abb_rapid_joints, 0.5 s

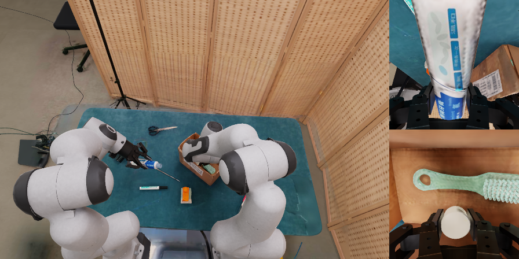R joints -6 14 24 -145 15 158 -3, 427 -84 56, -6 19 -98, -63 -77 -11, 29. L joints 25 -3 -15 -147 -45 111 -78, 357 167 175, -22 -70 -68, 95 -30 0, 35. Camera -127 -47 1245, 54 -1 -84, 2 -100 2
T_ROB_R: MoveAbsJ [-6.1,14.4,23.8,-145.1,15.5,157.5,-3.4], vmax, fine, tool0;
T_ROB_R: g_MoveTo 28.7;
T_ROB_L: MoveAbsJ [24.8,-3.2,-15.0,-147.4,-44.7,110.6,-78.1], vmax, fine, tool0;
T_ROB_L: g_MoveTo 35.0;

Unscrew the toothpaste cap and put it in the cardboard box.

T_ROB_R: MoveAbsJ [-4.7,17.3,22.8,-142.9,14.2,159.3,-0.8], vmax, fine, tool0;
T_ROB_R: g_MoveTo 0.2;
T_ROB_L: MoveAbsJ [24.8,-3.2,-15.1,-147.4,-44.7,110.7,-78.1], vmax, fine, tool0;
T_ROB_L: g_MoveTo 0.1;
